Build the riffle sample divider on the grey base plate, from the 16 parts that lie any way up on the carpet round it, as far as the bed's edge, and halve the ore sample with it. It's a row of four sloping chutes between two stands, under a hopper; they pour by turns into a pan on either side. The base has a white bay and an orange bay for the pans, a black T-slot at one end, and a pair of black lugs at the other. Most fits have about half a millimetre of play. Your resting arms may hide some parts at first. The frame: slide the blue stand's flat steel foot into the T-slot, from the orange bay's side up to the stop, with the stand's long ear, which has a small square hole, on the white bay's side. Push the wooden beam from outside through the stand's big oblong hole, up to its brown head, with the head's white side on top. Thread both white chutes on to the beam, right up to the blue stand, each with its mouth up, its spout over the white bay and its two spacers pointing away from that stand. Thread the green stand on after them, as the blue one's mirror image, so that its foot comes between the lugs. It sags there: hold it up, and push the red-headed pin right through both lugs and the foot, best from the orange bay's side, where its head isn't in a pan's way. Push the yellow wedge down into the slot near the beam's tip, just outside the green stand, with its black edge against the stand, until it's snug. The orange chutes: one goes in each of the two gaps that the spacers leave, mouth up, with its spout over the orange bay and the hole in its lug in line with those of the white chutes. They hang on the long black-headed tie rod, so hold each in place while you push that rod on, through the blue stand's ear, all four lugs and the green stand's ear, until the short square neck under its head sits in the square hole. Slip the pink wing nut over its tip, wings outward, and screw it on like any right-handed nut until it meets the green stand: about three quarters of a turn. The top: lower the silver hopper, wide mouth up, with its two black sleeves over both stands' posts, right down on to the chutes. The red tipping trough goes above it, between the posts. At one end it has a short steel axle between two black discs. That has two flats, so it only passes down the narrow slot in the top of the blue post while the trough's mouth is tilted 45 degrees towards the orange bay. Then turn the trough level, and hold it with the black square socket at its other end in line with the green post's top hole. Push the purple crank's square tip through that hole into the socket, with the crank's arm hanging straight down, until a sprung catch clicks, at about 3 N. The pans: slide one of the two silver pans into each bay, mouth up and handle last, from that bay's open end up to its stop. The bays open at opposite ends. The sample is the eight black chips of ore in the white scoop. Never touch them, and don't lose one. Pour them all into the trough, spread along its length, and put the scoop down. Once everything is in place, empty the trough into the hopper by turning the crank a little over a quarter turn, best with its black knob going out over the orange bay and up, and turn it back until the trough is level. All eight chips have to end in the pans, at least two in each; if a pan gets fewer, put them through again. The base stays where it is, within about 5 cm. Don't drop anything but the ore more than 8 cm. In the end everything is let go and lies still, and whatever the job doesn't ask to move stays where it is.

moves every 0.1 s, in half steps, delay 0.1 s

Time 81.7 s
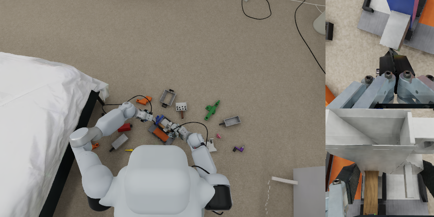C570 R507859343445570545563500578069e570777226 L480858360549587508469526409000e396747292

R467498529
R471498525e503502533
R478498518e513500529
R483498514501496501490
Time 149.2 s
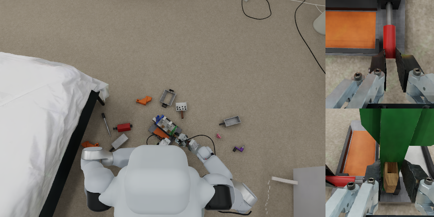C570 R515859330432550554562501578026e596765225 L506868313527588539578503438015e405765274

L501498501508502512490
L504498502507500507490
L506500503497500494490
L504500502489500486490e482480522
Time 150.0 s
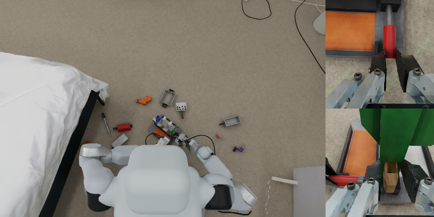C570 R515859330432550554562501578026e596765225 L507868314534588534578494438015e403763278

L503500506512500510490
L500500506521500519490
L503500506515500513490
L505500509506500503490
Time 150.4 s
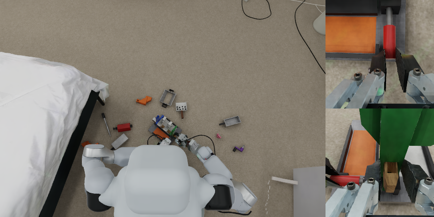C570 R515859330432550554562501578026e596765225 L508868314527587542578506438015e405764277

L508500512500500494490
L512500513497500489490
L508500512499500490490
L507496510
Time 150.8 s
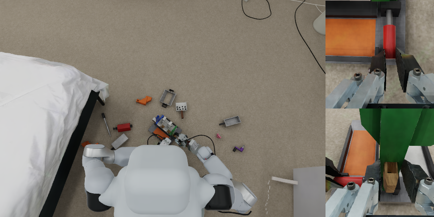C570 R515859330432550554562501578026e596765225 L508869315531586541578502438015e406764277

L507494510
L507492510
L507492510
L507494510
L505494509
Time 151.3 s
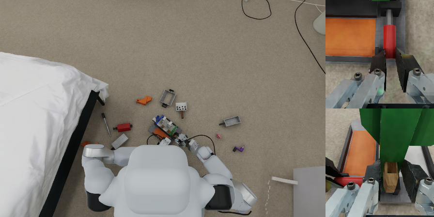C570 R515859330432550554562500578026e596765225 L508869315531586541578502437015e405764277

L505494509
L505494509
L505494509
L504494507
L504494507
L504494507
L504494507
L504494504
L504496504
L504496504
L503496503
hold
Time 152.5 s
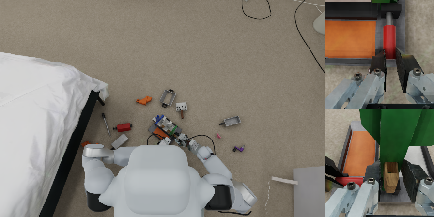C570 R515859330432549554563500578026e596765225 L509869316531585541578502438015e405764277

hold
L501498504506502506490
R499500499 L503498506511504509490
L503502503500502497490
L499506499486500485490
L499504501496500498490
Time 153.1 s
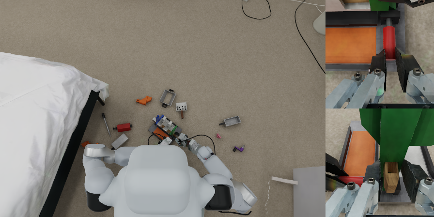C570 R515859330432550554563500578026e596765225 L511868318535584541577499437015e407765278

L497504500511500517490
L501506501505500509490
L503506503494500494490
R497500497 L500504503500500500490
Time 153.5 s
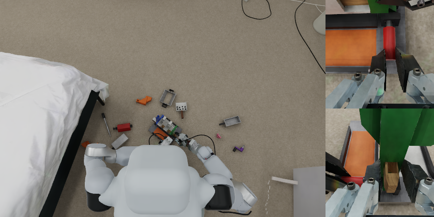C570 R516859330432550555563500578026e596765225 L511868318532584543577503437015e408765278

R496500496 L499502501508500512490
R496500496 L499502501496500498490
R497500497 L501502501482500478490
R496500496 L500502503497500497490
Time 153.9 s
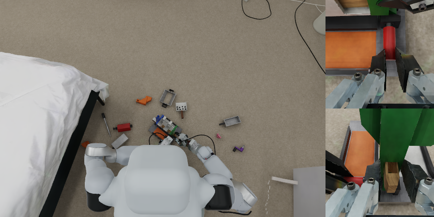C570 R516859330432550554563500578026e596765225 L512869319536584540577497437015e408765279

R497500497 L497502503516500523490
R497500497 L500502503508500512490
R497500497 L503502503495500491490
R494500497 L500500503493500493490
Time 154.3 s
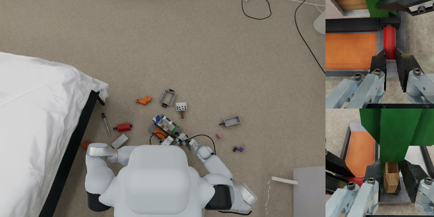C570 R516859331432550554563500578026e596765225 L512869319531585543577504437015e409765279

R496500496
R496500496
R497502497
R497502497
R497500497
R497500497
R497500497
hold
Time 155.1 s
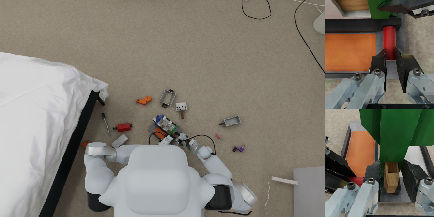C570 R516859330432550554563500578026e596765225 L512869320532585542577503437015e408764280

hold
R499500499500498500526 L500500500500500500526
R499500499500498500526 L500500500500500500526
R501500501500500500520 L497506494500500500520
R508498512501502499506 L493516481496502501506
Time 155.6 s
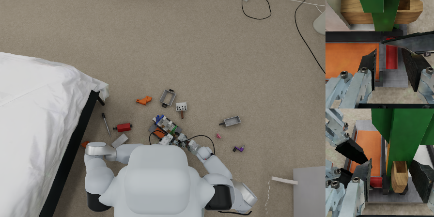C570 R514860328431550552561501579050e596765225 L513867322533584544578503437038e408764280

R510496513 L493514484
R508496514 L493508493
R505496511 L496504496
R505496509 L499504496
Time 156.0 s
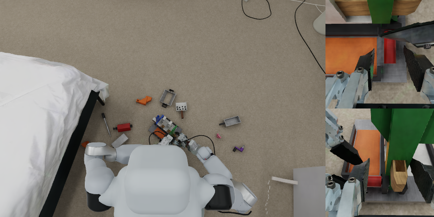C570 R515860329432550553562501579051e596765225 L512868320532584543577502437039e408764280

R503498503
hold
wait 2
R510492493 L490474487
R520484486 L481448474
